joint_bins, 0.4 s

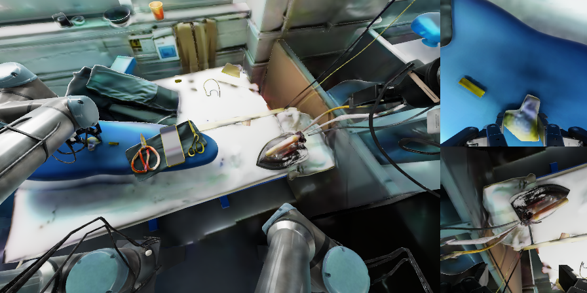R joints 45 -126 111 -95 -71 -42, 373 -372 402, 45 0 -89, 0 100 0, 87. L joints 97 -91 117 -116 -90 -22, 423 494 150, 0 0 -100, -49 87 0, 45. Camera 73 -1 751, 47 0 -88, -1 -100 -1

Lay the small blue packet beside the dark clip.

128 128 128 128 128 128 255 128 128 129 127 128 128 15
